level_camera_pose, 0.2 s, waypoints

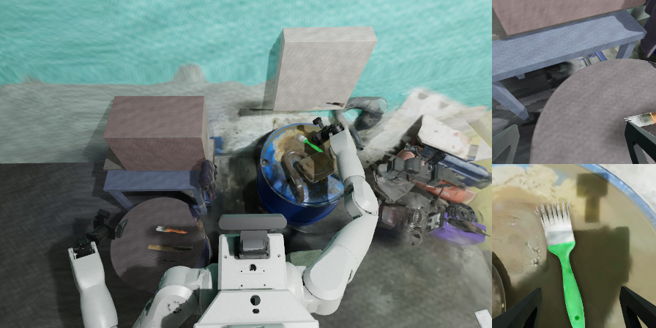R 443 1298 927, -26 86 44, 80 -7 59, 66. L -564 1245 411, 27 57 77, 94 0 -33, 89. Camera 1438, 2 87 50, 100 -2 0
R611825482474586544580493559066 L359811353527557577594500467089

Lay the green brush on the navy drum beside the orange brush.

R608825481473585544580494560069 L359811353528557577594500467089
